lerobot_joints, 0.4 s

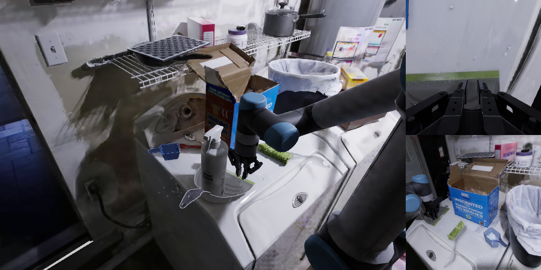R joints -191 -91 135 -134 -90 64, 392 60 39, 0 0 -100, -97 -25 0, 16. Camera 16 537 627, 64 -50 -58, -61 -79 1
{"j1.pos": -190.8, "j2.pos": -90.5, "j3.pos": 135.1, "j4.pos": -134.4, "j5.pos": -90.2, "j6.pos": 64.5, "grip.pos": 19}

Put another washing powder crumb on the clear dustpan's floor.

{"j1.pos": -199.1, "j2.pos": -86.9, "j3.pos": 129.9, "j4.pos": -133.2, "j5.pos": -90.0, "j6.pos": 94.7, "grip.pos": 19}
